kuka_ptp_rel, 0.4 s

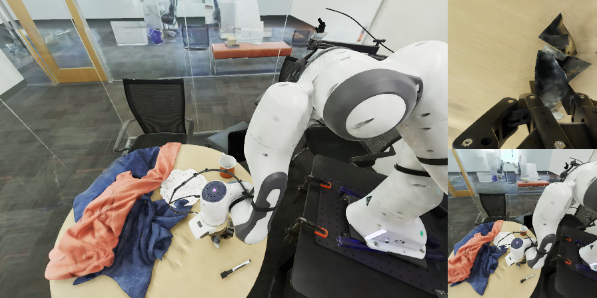R joints 15 51 6 -119 -19 169 -66, 485 219 26, 1 1 -100, -98 -22 -1, 29. Camera 353 450 805, 29 -65 -71, -91 -41 1

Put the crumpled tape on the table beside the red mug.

PTP_REL {A1 -10.30, A2 -2.80, A3 1.02, A4 -1.31, A5 0.19, A6 -1.71, A7 -5.16}
GRIP(0.0)
